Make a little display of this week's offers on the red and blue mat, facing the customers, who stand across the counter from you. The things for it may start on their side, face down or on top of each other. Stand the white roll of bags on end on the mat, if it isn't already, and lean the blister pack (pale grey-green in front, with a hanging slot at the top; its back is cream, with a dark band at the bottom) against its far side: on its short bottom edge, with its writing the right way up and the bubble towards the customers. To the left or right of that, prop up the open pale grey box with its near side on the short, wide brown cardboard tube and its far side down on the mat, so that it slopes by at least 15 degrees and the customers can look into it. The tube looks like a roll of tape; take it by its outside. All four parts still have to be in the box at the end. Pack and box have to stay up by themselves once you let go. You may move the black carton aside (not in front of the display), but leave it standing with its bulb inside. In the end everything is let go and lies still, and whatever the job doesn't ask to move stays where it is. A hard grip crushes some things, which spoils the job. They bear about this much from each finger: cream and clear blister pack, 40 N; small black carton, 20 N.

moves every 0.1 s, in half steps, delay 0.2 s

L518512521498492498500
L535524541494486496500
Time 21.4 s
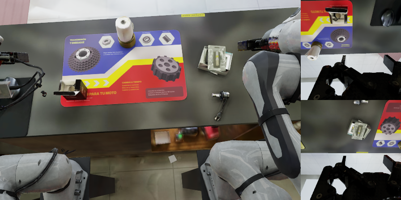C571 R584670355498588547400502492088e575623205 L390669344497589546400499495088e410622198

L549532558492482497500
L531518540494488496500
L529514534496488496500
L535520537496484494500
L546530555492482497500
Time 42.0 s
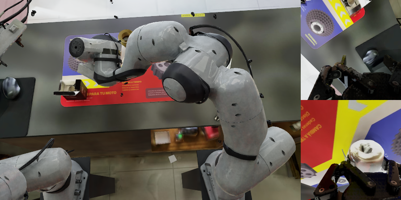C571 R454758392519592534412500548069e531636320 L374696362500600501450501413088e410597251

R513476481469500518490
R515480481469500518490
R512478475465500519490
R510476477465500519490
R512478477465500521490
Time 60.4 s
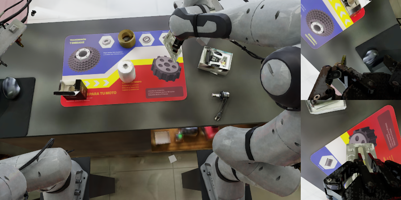C571 R527731390484598489458483411020e581606303 L374696362500600501450501413088e410597251

R462500503498462506490
R460500503500464506490
R462500503500464506490
R460500503500462506490
R460498503498462506490
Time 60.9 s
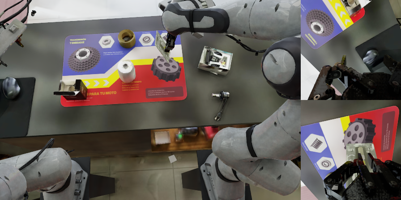C571 R516731390482597483496482402020e583612312 L374696362500600501450501413088e410597251

R462500503498464506490
R462500503498464506490
R460500503501462508490
R460500503500462506490
R462500503500464506490
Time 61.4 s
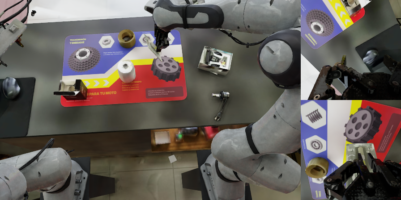C571 R507731391484596477528482406020e583617319 L374696362500600501450501413088e410597251

R462502503498464506490
R462502505498462506490
R462504505498462506490
R460504503500464506490
R462504503500464506490
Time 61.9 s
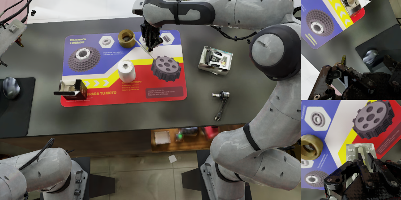C571 R497732391487595472560485421020e581625327 L374696362500600501450501413088e410597251

R462504505500462506490
R460504505498462506490
R460506505500464506490
R464508505500464506490
R464508505500462506490
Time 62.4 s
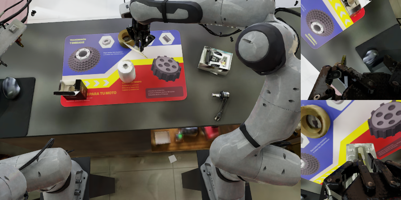C571 R486733392491594468584490447020e574633333 L374696362500600501450501413088e410597251

R464512505498462506490
R464514507500464506490
R466518505500464506490
R468518504500464506490
R472522502498468506490
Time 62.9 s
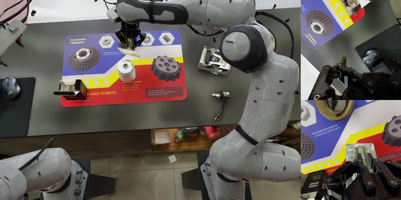C571 R476737392498594466598496482020e565642338 L374696362500600501450501413088e410597251

R478522502500476504490
R486516501500484502490
R492512499500490502490
R496512498
R498516498500498500490
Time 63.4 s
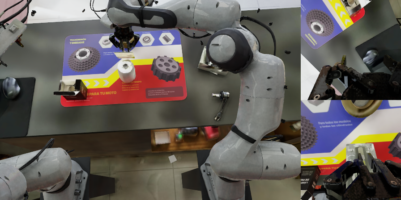C571 R471742392501594466600499502020e559648340 L374696362500600501450501413088e410597251

R496516496502496500490
R496514496
R496514496500496502490
R500510498
R498504500
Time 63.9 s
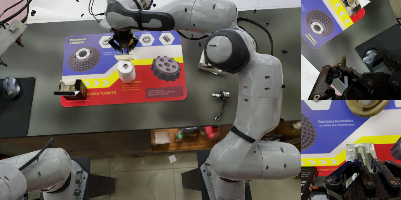C571 R471745391503594466600499505020e558649340 L374696362500600501450501413088e410597251

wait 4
R500504496
R500510494
R499516492
R500510496
R500510498
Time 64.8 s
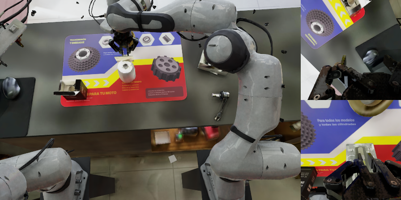C571 R471748390502594466600500506020e558650341 L374696362500600501450501413088e410597251

R500512500
R500516500
R500516500
R498514500
R498518500
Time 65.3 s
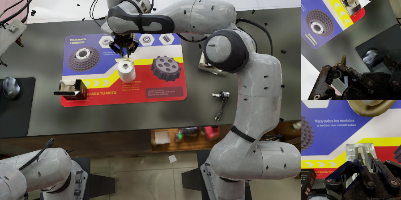C571 R471750390502594466600500506020e559651341 L374696362500600501450501413088e410597251

R500500500
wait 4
R500500500500500500521
R500500500500500500521
R500500500500500500521
R500500500500500500513
hold
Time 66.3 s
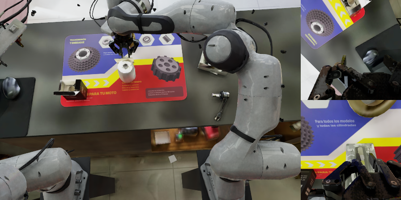C571 R471750390502594466600500506031e558651341 L374696362500600501450501413088e410597251

hold
hold
R499472510
R498446522
R499448538510500499500
R499474544518500501500
